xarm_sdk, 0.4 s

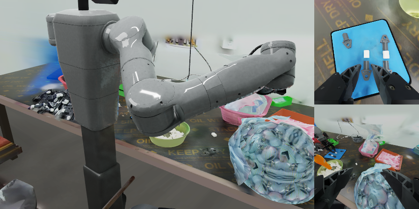R 255 -510 315, 73 39 -56, 48 -88 0, 79. L 405 99 20, 5 -37 -93, -99 -12 -1, 27. Camera -570 -789 626, 69 60 -40, 65 -76 0
right.set_servo_cartesian([254.9, -509.9, 315.0, 179.7, -55.7, 28.8])
right.set_gripper_position(850)
left.set_servo_cartesian([404.5, 98.6, 20.4, -179.6, -21.9, -83.4])
left.set_gripper_position(291)

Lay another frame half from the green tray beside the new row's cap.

left.set_servo_cartesian([408.0, 114.0, 49.9, -180.6, -21.3, -76.4])
left.set_gripper_position(287)
